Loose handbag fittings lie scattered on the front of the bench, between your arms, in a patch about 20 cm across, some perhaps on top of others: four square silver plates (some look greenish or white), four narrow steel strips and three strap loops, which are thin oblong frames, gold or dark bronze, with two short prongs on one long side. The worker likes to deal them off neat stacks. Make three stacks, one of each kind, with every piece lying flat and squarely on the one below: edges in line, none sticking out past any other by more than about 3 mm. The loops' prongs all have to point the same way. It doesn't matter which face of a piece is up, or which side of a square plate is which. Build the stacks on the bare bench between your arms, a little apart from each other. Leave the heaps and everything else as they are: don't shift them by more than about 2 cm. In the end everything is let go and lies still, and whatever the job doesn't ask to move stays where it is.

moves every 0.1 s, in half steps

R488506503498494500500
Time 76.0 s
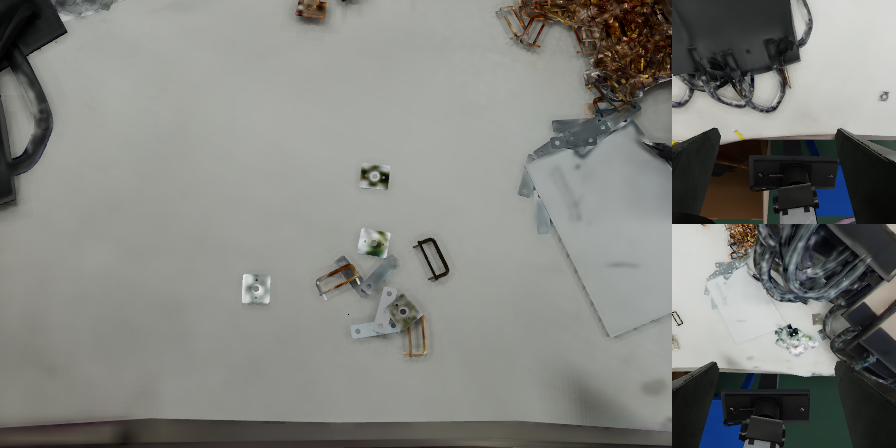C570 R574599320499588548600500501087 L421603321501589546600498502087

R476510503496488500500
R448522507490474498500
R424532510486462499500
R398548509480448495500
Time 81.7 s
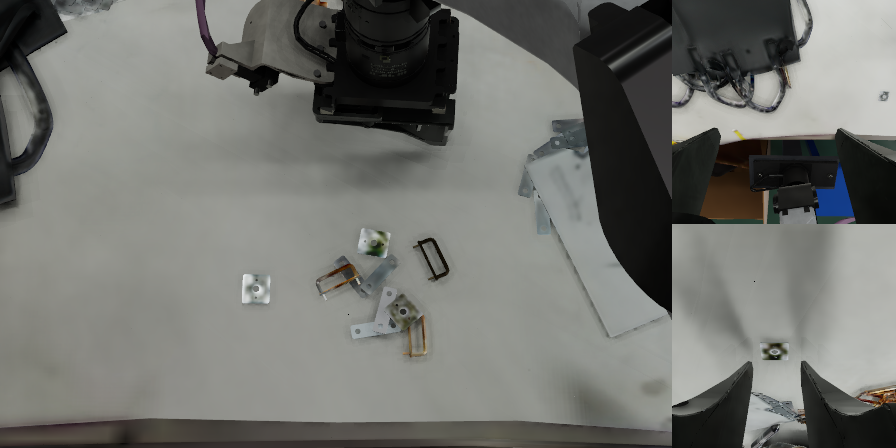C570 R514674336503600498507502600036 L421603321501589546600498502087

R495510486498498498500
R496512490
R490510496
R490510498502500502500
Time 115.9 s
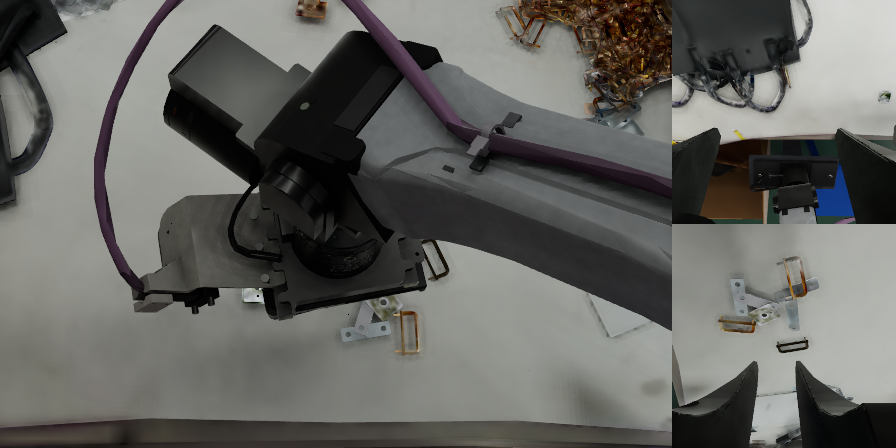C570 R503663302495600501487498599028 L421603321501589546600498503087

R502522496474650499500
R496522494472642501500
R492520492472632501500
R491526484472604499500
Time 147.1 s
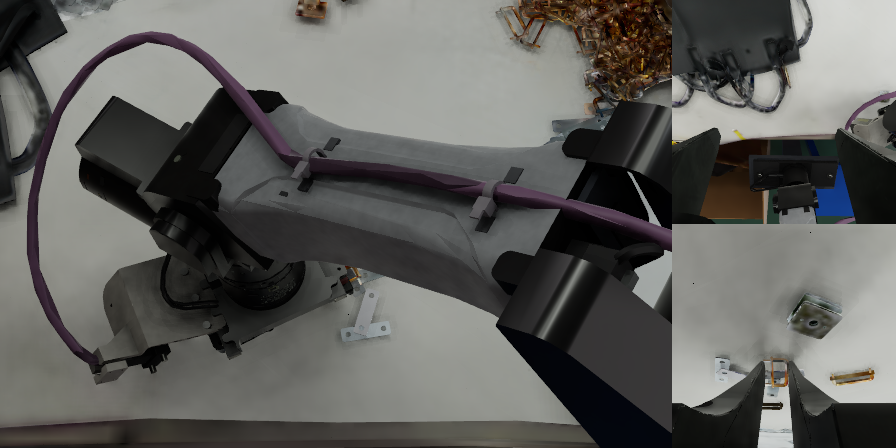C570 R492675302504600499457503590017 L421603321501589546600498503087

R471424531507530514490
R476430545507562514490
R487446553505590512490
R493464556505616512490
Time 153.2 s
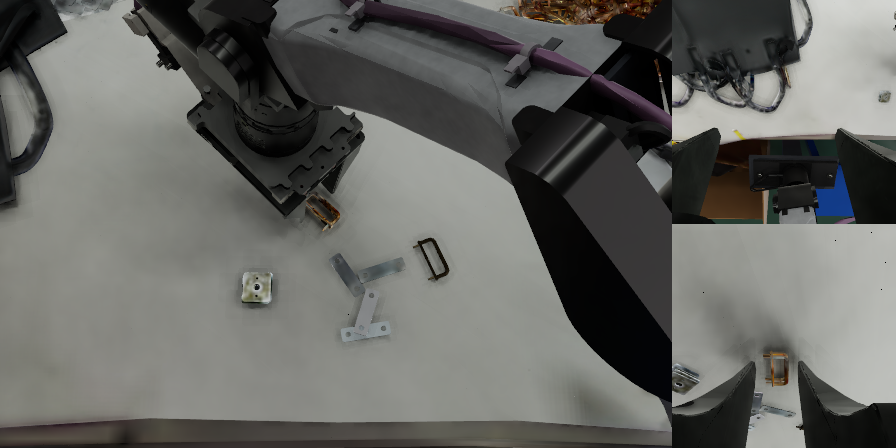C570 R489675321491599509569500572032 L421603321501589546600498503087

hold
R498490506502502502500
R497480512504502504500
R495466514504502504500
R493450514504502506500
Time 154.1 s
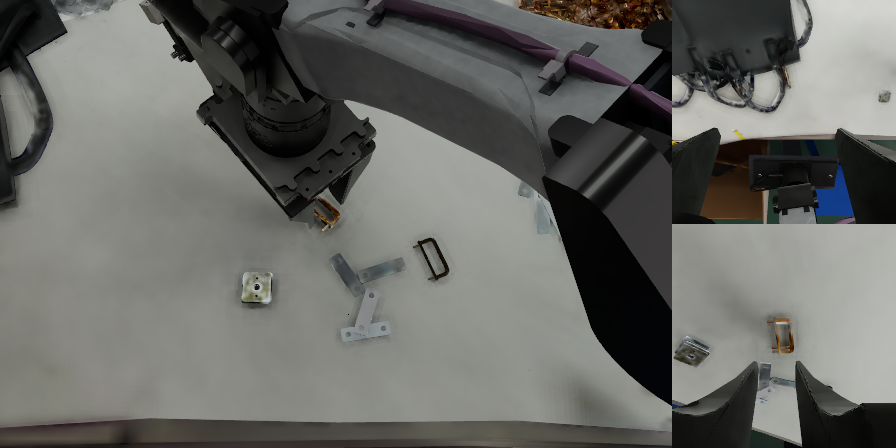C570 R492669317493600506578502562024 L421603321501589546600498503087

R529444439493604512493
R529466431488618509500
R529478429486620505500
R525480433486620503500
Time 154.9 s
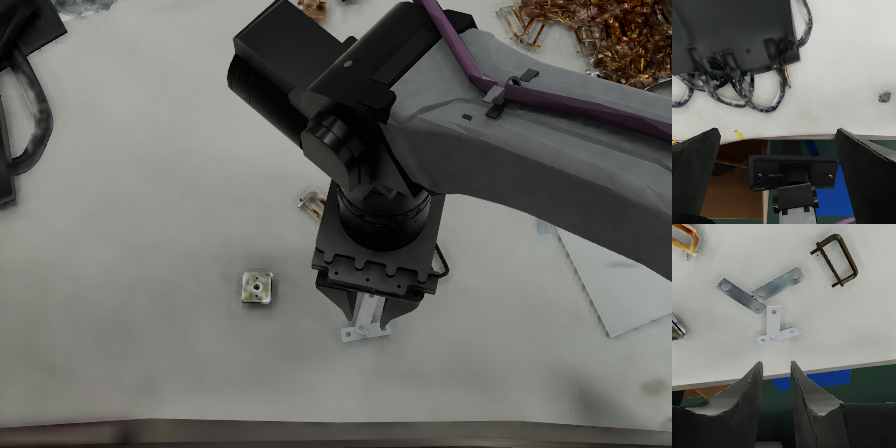C570 R502668296500600497598499480020 L421603321501589546600498503087

R500522500500518500500
R489522513506510504500
R492518510504506502500
R500510504
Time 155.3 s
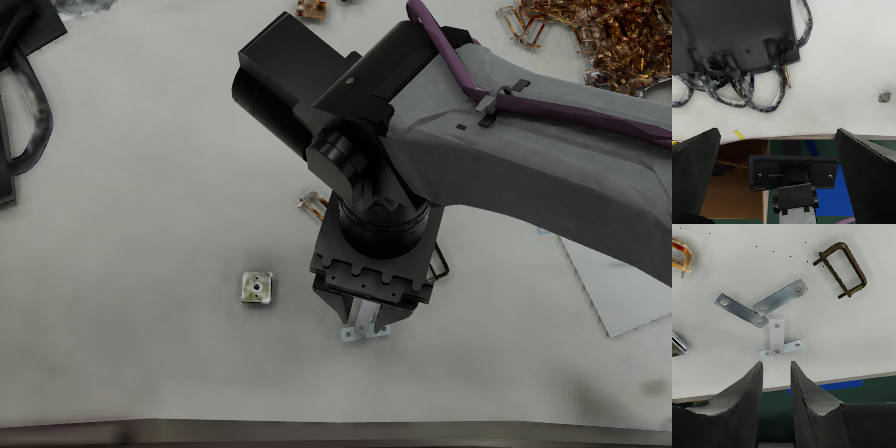C570 R501672296499600497597500474020 L421603321501589546600498503087

R502504502
hold
hold
hold
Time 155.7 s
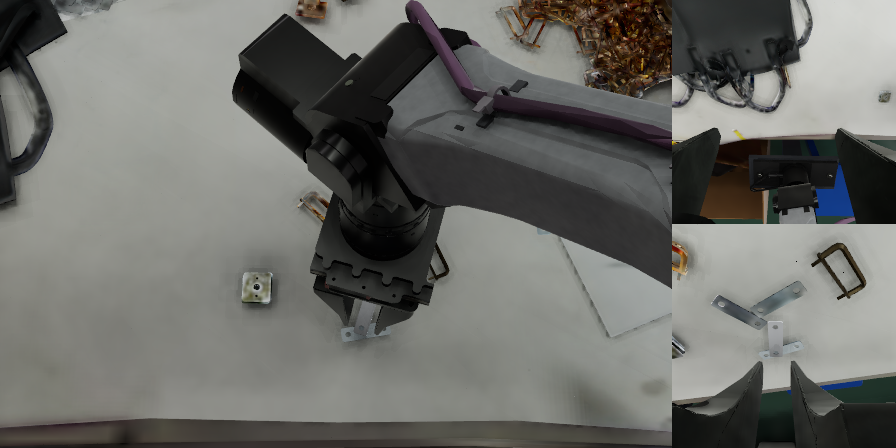C570 R501672296499600497597500474020 L421603321501589546600498503087

hold
R504504504500504498500
R508508506
R508512506
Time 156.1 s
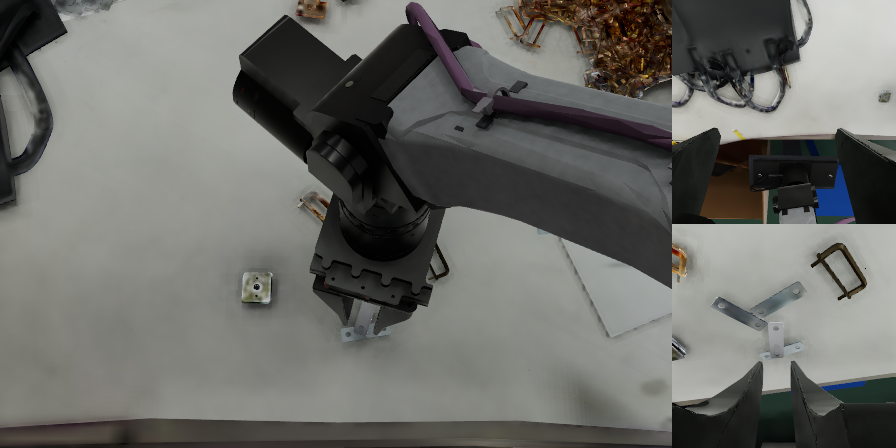C570 R501673296499600497596500473020 L421603321501589546600498503087

R508514506
R504512508
R502510508502502500500
R502506508
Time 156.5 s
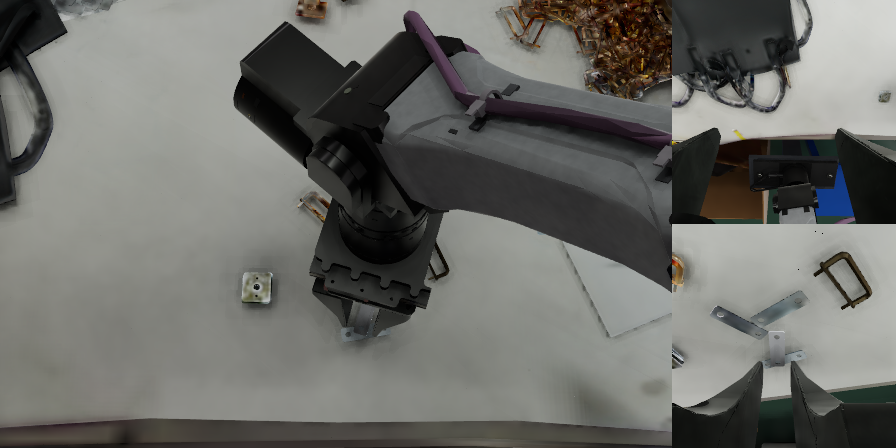C570 R501674297499600498596501473020 L421603321501589546600498503087

R504502506
R504500506
R504500506
R504500506
R504500506
R504500506
R504500506
R502500504
hold
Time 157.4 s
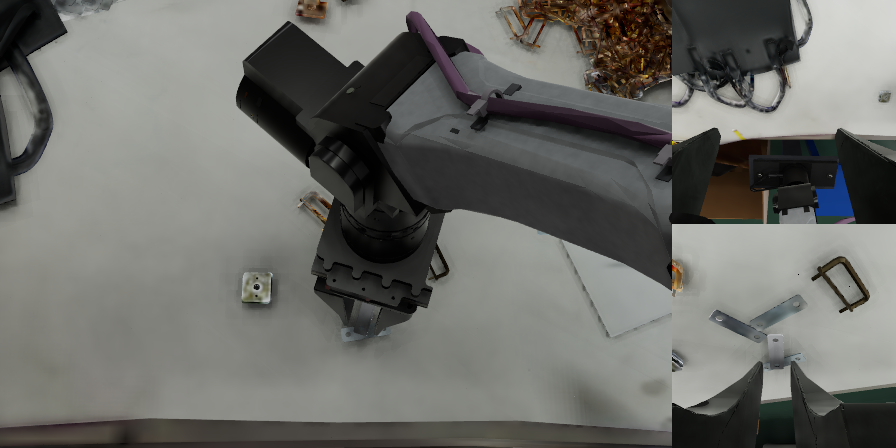C570 R501675297499600498596501472020 L421603321501589546600498503087

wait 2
R500502498
R498504494500498498500
R498506494
R498508494
R498508494
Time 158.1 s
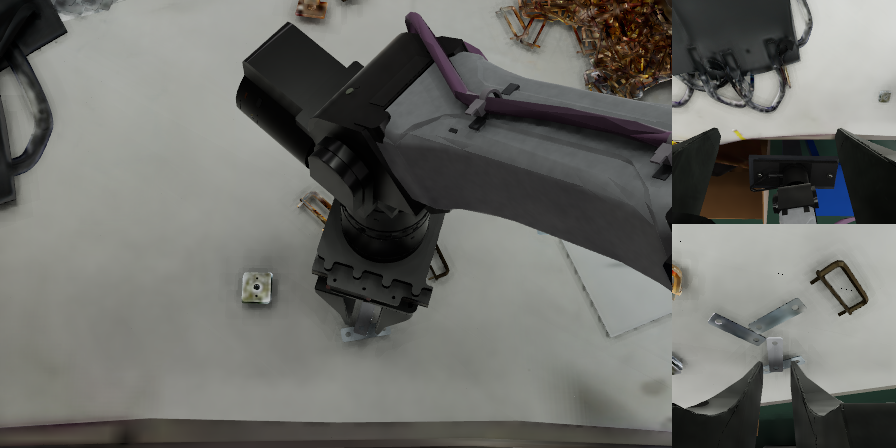C570 R502675297499600498596500472020 L421603321501589546600498503087

R496506494
R498506494
R496506494
R496506494
R496504494
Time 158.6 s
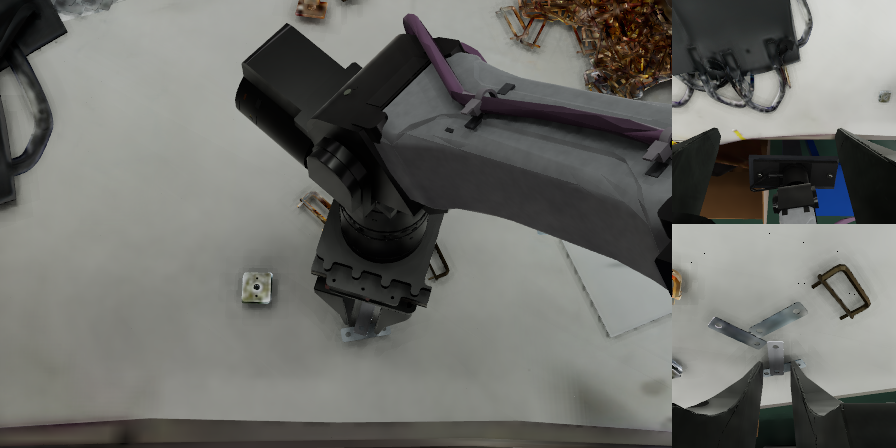C570 R502676297500600498596500472020 L421603321501589546600498503087

R498502496
hold
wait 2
R498502498500500502480
R498502498500500502480
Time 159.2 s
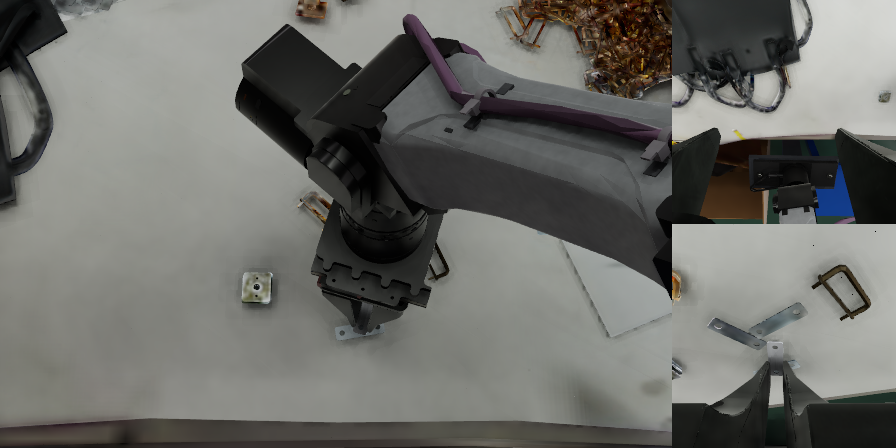C570 R502676297500600498596500472009 L421603321501589546600498503087

R500502498500500500492
R500502496500500500492
R500500498500500500492
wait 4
R496490502502500502492
R490480508504500504492
R488462511504500506492
R487446513506500506492
R487430513508490508492
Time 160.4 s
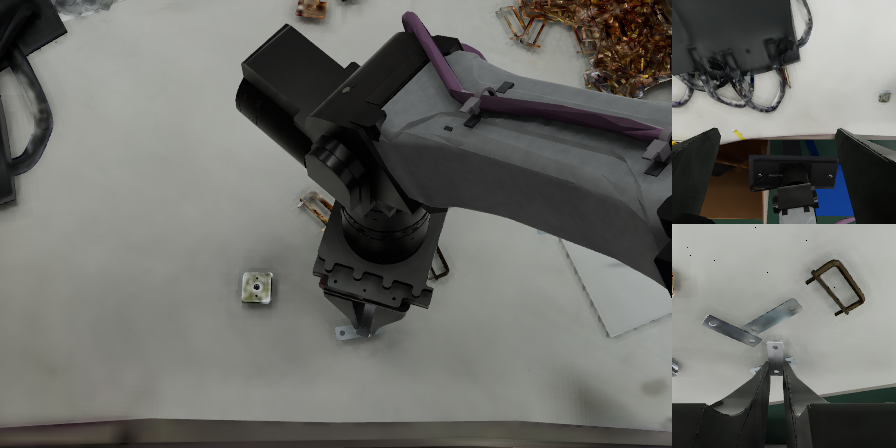C570 R502675297501600497596498472009 L421603321501589546600498503087

R483416515511478512492
R483418515511454512492
R486428511511432512492
R490446506508404510492
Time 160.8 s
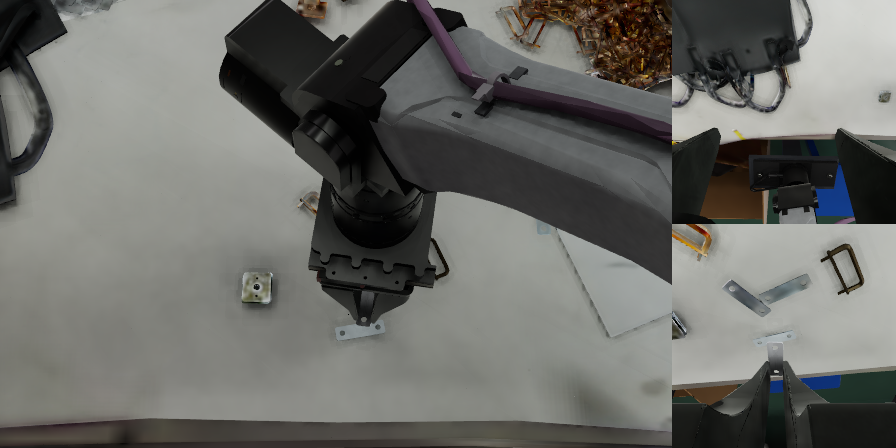C570 R502668297500600498600499492009 L421603321501589546600498503087

R494456502508386508492
R490462504508368510492
R490468502506358510492
R492472502505350512492
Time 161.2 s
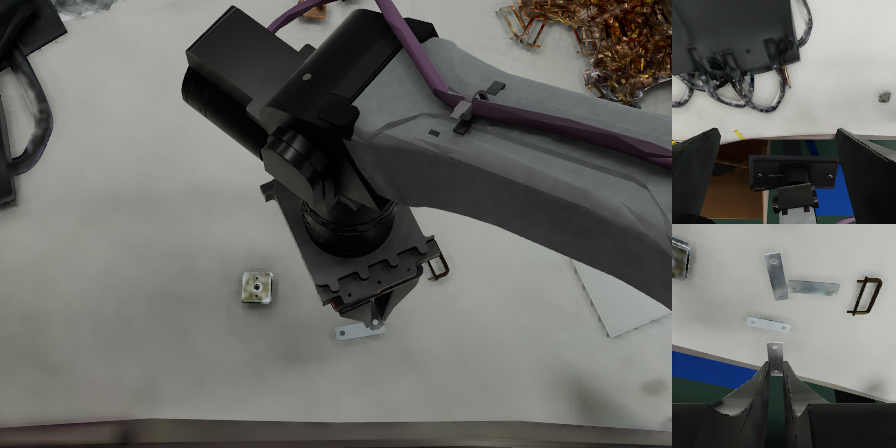C570 R502666296499600499586501551009 L421603321501589546600498503087

R492474500505346512492
R492476500505350512492
R492476496505356514492
R494476494503370514492
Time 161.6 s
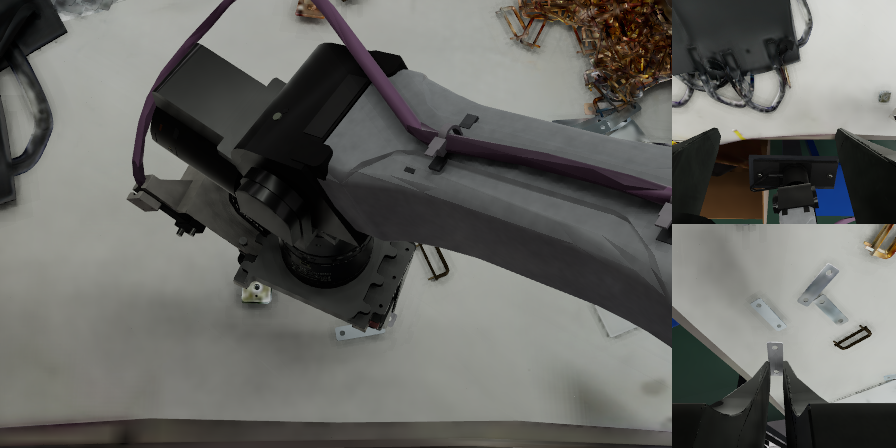C570 R502666295499600498533502594009 L421603321501589546600498503087

R494474494503384516492
R492482494503410516492
R494490492501430514492
R496508492496454508492
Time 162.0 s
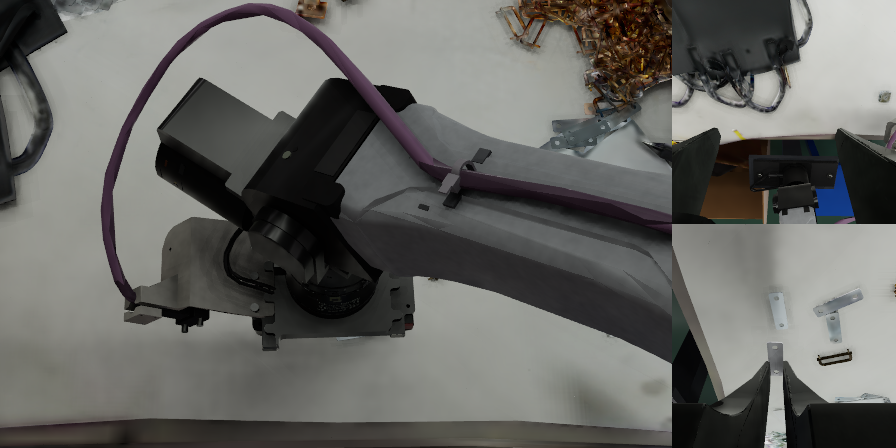C570 R503667294497600497491503600009 L421603321501589546600498503087

R496520492494472506492
R486524497496484508492
R482528499496490508492
R484520497494492506492
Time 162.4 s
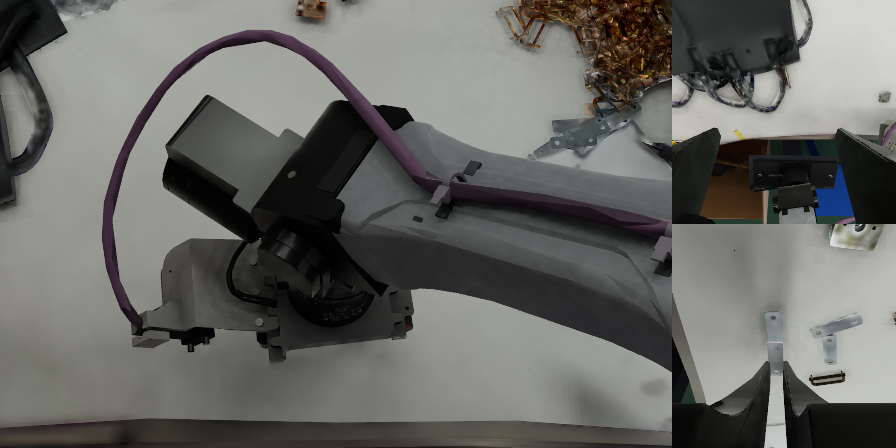C570 R502672295495600498485502599009 L421603321501589546600498503087

R490508492492492502492
R492498492494494504492
R490496494494494504492
R490494494494494504492
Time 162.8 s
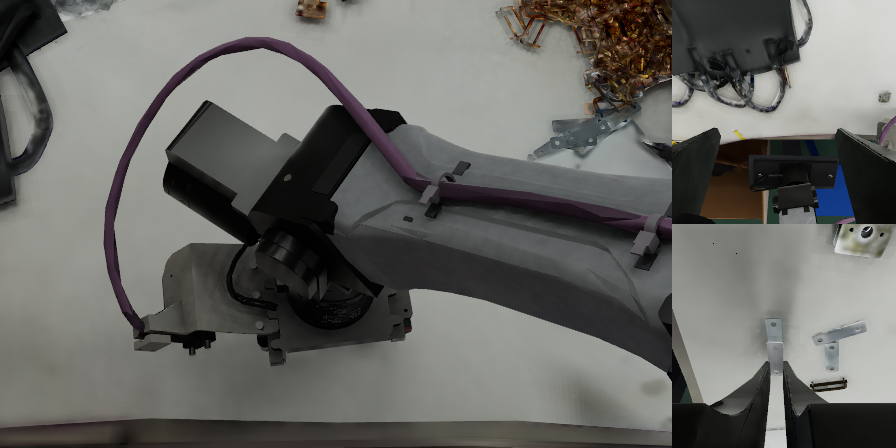C570 R502673295496600497484502599009 L421603321501589546600498503087

R490494494494494504492
R492494496496496504492
R492494498
R494494500
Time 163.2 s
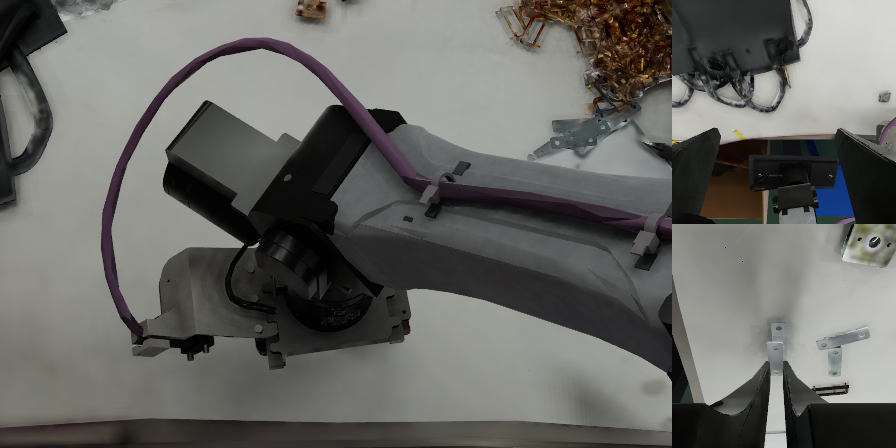C570 R501673294494600495482504598009 L421603321501589546600498503087

R494494502
R494494504
R494494504
R498496502
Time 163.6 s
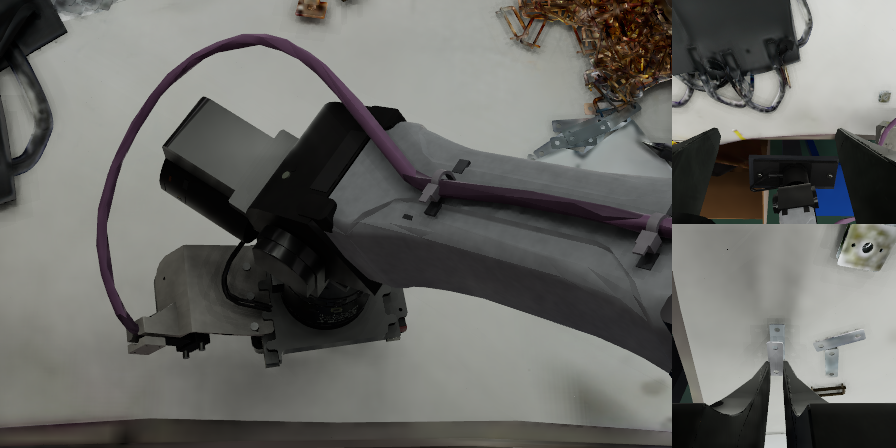C570 R500673294493600495482504598009 L421603321501589546600498503087

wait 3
R500504500500504500492
R500508500498506498492
R502512498498506496492
R504516496498506496492
R500514498498506498492
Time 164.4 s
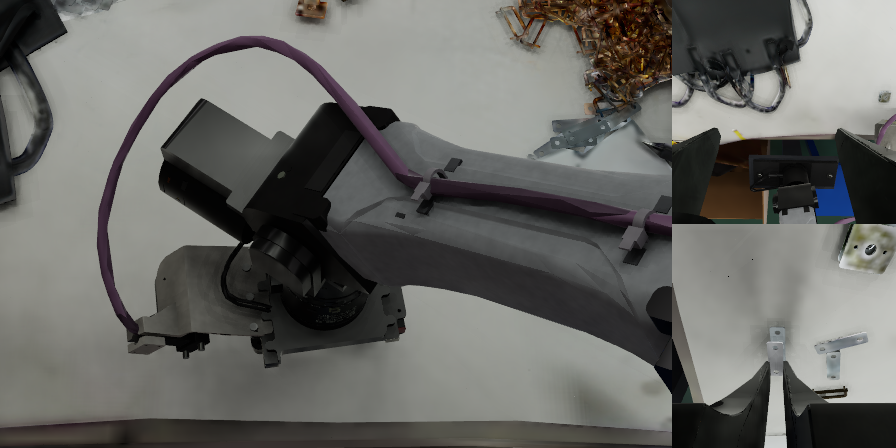C570 R500674294494600494482505598009 L421603321501589546600498503087

R500512500500506500492
R500512500
R500510500
R502510498
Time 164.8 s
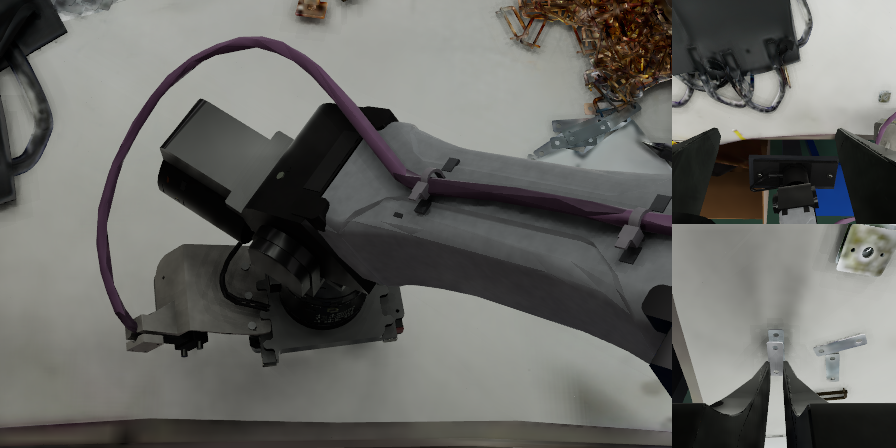C570 R500674294494600494483505598009 L421603321501589546600498503087

R502510498
R502510498
R502510498
R504508496
R506508496
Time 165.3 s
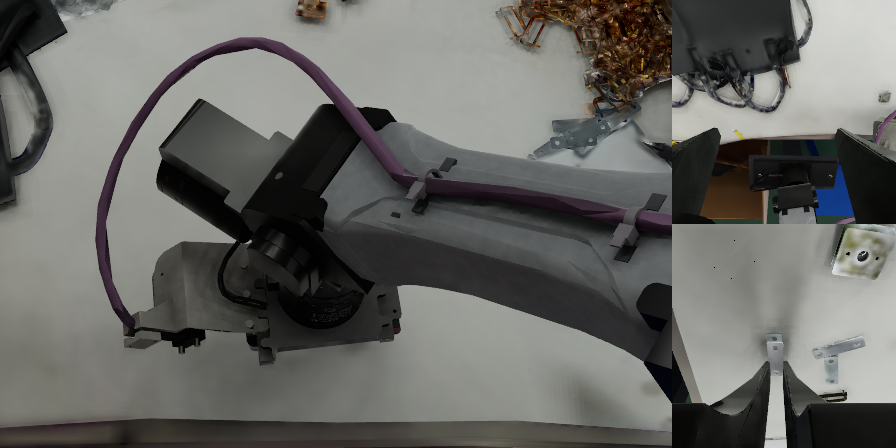C570 R500674295493600495485504599009 L421603321501589546600498503087

R506506496
R506506496
R506504498
R504502498
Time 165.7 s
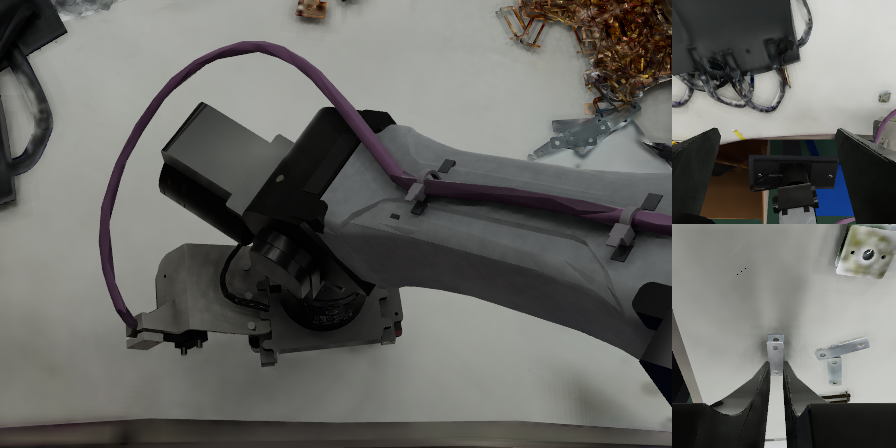C570 R500675294494600494485505599009 L421603321501589546600498503087

hold
hold
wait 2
R500500500500500500517
R500500500500500500517
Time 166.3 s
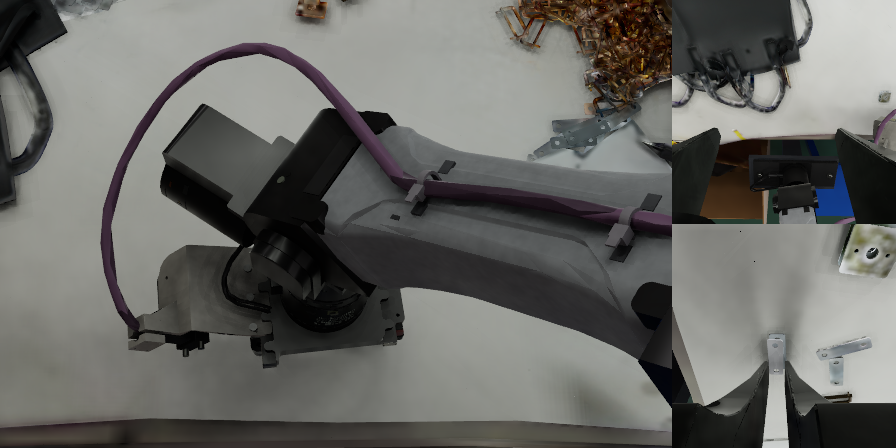C570 R500675294494600494485505599018 L421603321501589546600498503087

R500500500500500500513
hold
R498490504502502502500
R494480510502502504500
R491464512504502506500
R487448515504502508500
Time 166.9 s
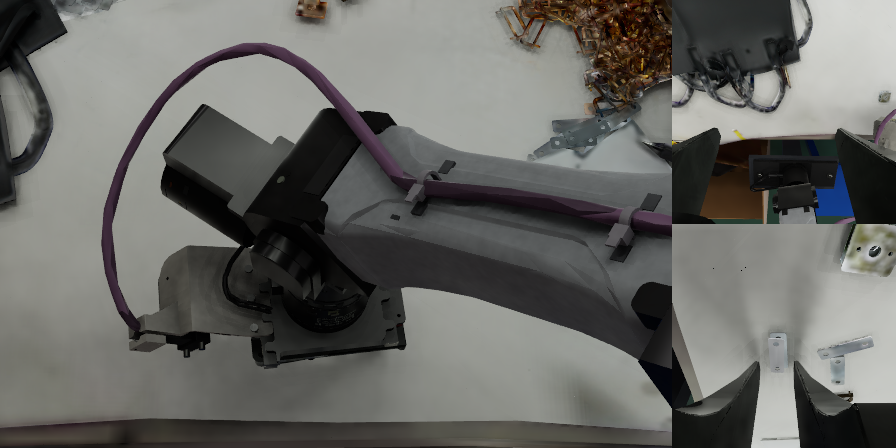C570 R501675294495600493485506599025 L421603321501589546600498503087

R487440521504500510500
R485434527506496510500
R491440530506490508500
R494450538506486508500
